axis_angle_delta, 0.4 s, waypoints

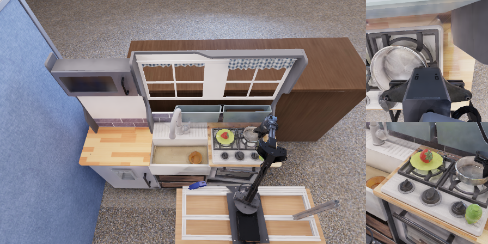R 351 -121 50, 0 7 -100, -4 -100 -7, 7. Camera -212 242 1057, 53 5 -84, 4 -100 -3

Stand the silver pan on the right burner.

position: 0.2 0.1 -0.2; rotation: 0.04 -0.74 -0.67 1.0; gripper: 0.0
